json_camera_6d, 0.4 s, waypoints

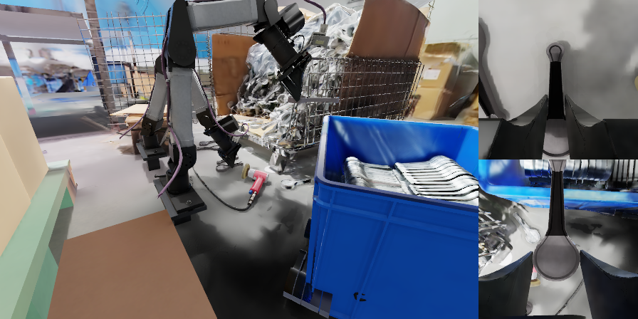R 179 -195 631, 64 76 10, -31 37 -88, 55. L -37 21 1003, 51 64 58, 50 33 -80, 20. Camera 438, 0 -92 -39
{"right": {"position": [0.179, -0.195, 0.631], "rotation": [0.707, -0.527, -0.472, -0.306, 0.374, -0.876], "gripper": 0.055}, "left": {"position": [-0.037, 0.021, 1.003], "rotation": [0.706, -0.692, 0.151, 0.496, 0.331, -0.803], "gripper": 0.020}}

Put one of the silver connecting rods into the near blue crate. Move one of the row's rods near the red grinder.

{"right": {"position": [0.315, -0.149, 0.551], "rotation": [0.661, -0.553, -0.508, -0.367, 0.352, -0.861], "gripper": 0.015}, "left": {"position": [-0.038, 0.023, 1.009], "rotation": [0.699, -0.699, 0.152, 0.516, 0.345, -0.784], "gripper": 0.000}}
